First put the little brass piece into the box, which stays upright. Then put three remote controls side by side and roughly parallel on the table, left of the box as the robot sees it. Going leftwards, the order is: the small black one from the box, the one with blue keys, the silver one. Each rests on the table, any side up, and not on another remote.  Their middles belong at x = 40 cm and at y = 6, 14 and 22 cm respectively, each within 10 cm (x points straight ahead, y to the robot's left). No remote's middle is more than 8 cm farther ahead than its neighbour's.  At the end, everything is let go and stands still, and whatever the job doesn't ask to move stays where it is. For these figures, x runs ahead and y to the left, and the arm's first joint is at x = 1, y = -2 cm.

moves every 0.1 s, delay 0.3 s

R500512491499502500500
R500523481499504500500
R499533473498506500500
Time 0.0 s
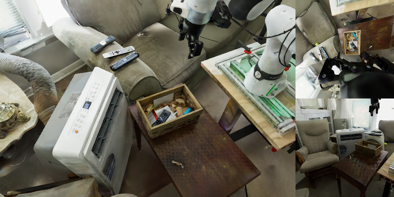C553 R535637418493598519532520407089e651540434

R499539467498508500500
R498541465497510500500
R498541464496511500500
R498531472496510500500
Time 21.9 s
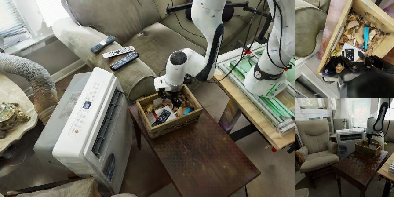C553 R525729414496600502581504441062e577568436

R494509489499497496500
R495510489498497496500
R497511491498498496500
R499513493499499496500
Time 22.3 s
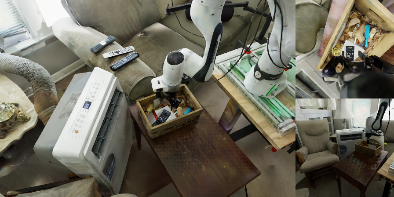C553 R522727412497600501583503444062e578567437

R500513494499499497500
R501513493499499497500
R501513493499499497500
R501512493499499497500
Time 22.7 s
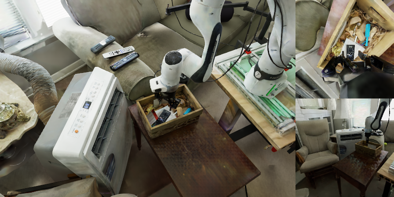C553 R521727411498600501583503445062e577568438

R501511494499500497500
R500509495
R500505497
hold
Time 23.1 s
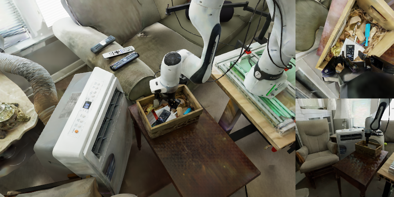C553 R521729410499600500583501445062e576569438

hold
R500497502
R500497502
R500497503
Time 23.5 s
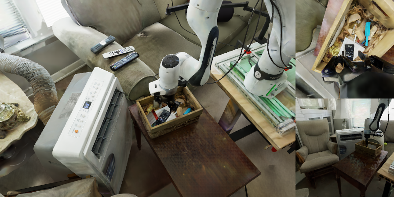C553 R521731409501600500583499445062e575571438

R501497502
R501497502
R501497502
R501497502
R501497502
R501498501
R502498501
R503499500
R503500500
R502500500
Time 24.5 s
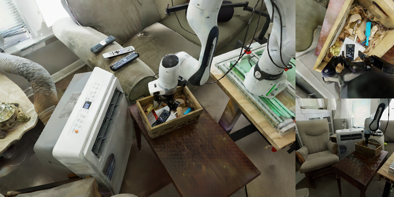C553 R521730410500600500583500445062e575571438

hold
hold
hold
hold
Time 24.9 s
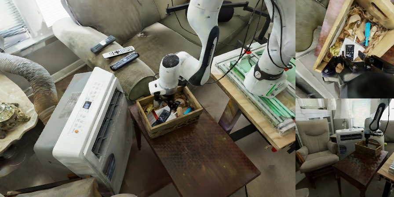C553 R522730410501600500583500445062e575570438

R502509501500499500500
R505517503500498500500
R505517502
R503522499
R500524496498498501500
R498524496498498502500
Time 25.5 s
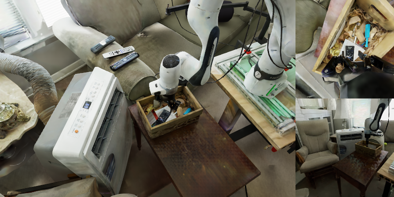C553 R523732411502600502584500445062e575571437

R496524495498499502500
R494523495
R493522495
R492521495
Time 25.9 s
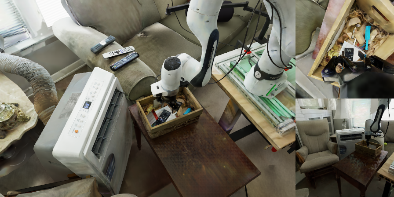C553 R525735412502600502585500447062e573573435

R493521495
R493521494
R493520494
R494517494
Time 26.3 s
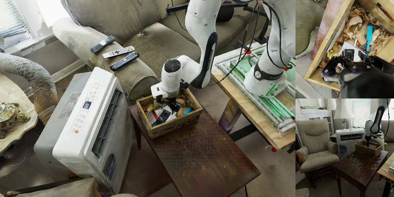C553 R525738412502600502585500447062e572575434

R494515494
R494513495
R494511495
R494511495
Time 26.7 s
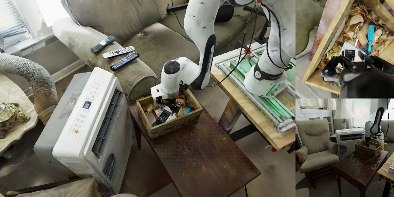C553 R524740412502600502585500447062e571576434

R495511495
R496511496
R497509497
R498505499
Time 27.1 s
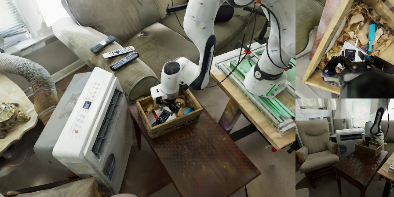C553 R524741411501600501585500447062e570578434

R498501500
R499498500
R500497501
R501497501
